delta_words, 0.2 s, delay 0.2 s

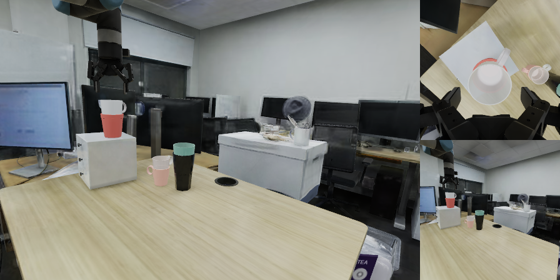R -346 3 786, 0 100 -1, 99 0 10, 85. Camera 329, 1 20 98, 100 -5 0

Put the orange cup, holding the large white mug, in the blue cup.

R left 5 tipaway 0 open 1
